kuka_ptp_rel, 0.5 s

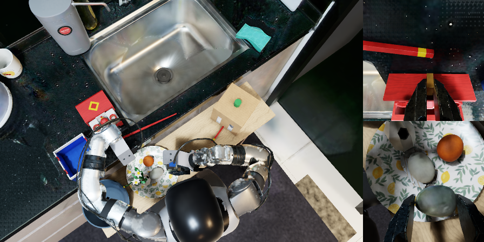R joints -31 -39 45 -39 55 61 -2, 191 21 -39, 20 68 -70, 96 -29 -1, 46. L joints -83 60 -71 20 27 -44 -73, 356 183 29, 34 10 -93, -28 96 0, 7. Camera 4 45 1070, 29 -10 -95, -33 -95 0

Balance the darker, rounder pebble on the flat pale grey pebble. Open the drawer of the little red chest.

R: PTP_REL {A1 -0.85, A2 2.54, A3 3.61, A4 1.12, A5 -2.15, A6 -0.49, A7 0.22}
R: GRIP(0.2)
L: PTP_REL {A1 0.00, A2 0.00, A3 0.00, A4 -0.01, A5 -0.05, A6 0.00, A7 -0.04}
L: GRIP(0.0)
